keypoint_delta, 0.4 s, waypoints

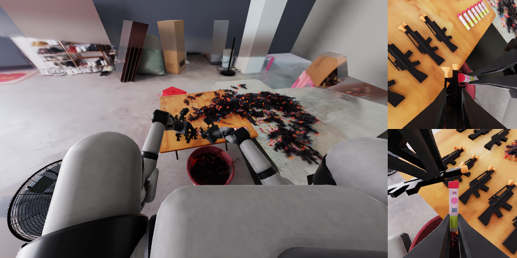R 48 529 457, -70 60 40, 56 10 83, 9. L -13 503 472, 73 63 25, 64 -52 -57, 18. Base. Camera 1108, -1 72 70, 100 1 0

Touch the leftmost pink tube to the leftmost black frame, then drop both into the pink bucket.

R582511432523518511515514495 L559527408482510530503487512 B500500500
